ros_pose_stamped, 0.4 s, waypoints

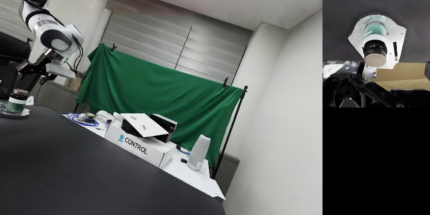R 623 390 208, 2 48 -88, -100 3 0, 84. Camera 88 -362 348, 98 20 -3, 20 -91 37
pose: {position: {x: 0.6226, y: 0.3902, z: 0.2082}, orientation: {x: -0.674, y: 0.695, z: 0.173, w: 0.180}}
gripper: {position: 0.0843}

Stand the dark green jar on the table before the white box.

pose: {position: {x: 0.6558, y: 0.4316, z: 0.1630}, orientation: {x: -0.689, y: 0.677, z: 0.185, w: 0.183}}
